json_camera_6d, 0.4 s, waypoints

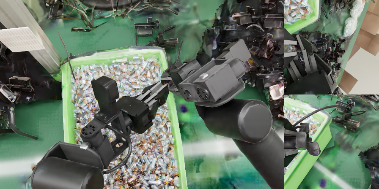R 72 -34 733, -36 -2 93, 52 83 22, 26. L 45 -9 703, 66 -55 50, 72 30 -62, 14. Camera 860, 0 -26 -97
{"right": {"position": [0.072, -0.034, 0.733], "rotation": [0.778, -0.561, 0.282, 0.518, 0.827, 0.217], "gripper": 0.026}, "left": {"position": [0.045, -0.009, 0.703], "rotation": [-0.195, -0.778, -0.598, 0.721, 0.299, -0.625], "gripper": 0.014}}

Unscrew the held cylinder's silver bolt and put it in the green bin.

{"right": {"position": [0.072, -0.034, 0.734], "rotation": [0.779, -0.561, 0.281, 0.517, 0.828, 0.219], "gripper": 0.000}, "left": {"position": [0.029, 0.004, 0.691], "rotation": [-0.204, -0.782, -0.588, 0.717, 0.290, -0.634], "gripper": 0.000}}
